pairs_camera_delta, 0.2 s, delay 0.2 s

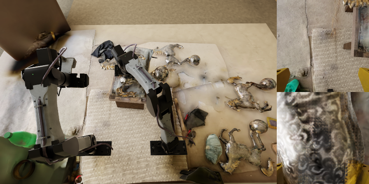R -72 -119 874, -5 9 99, 100 -4 5, 85. L -308 -54 678, 1 -1 100, 100 0 -1, 94. Camera 1026, -1 -47 -88

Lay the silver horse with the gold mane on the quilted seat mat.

R: position x=+4 y=-18 z=-27 rotation rx=+4.3 ry=+0.1 rz=+1.6 grip=-41 | L: position x=+0 y=+0 z=+0 rotation rx=+0.1 ry=+0.0 rz=+0.0 grip=+1
